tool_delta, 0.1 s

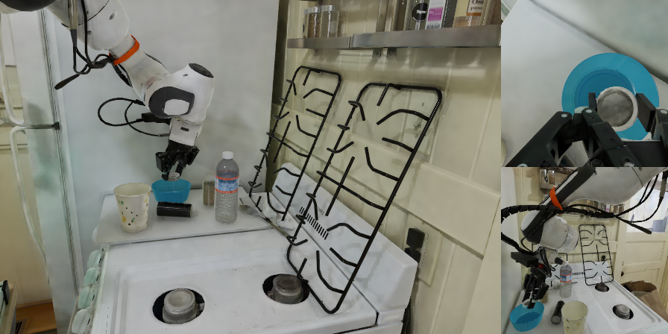R -219 365 974, -30 92 27, 66 -1 75, 44. Camera 460, 2 32 95, 100 -5 0

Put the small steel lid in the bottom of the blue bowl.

R501500503500500500460
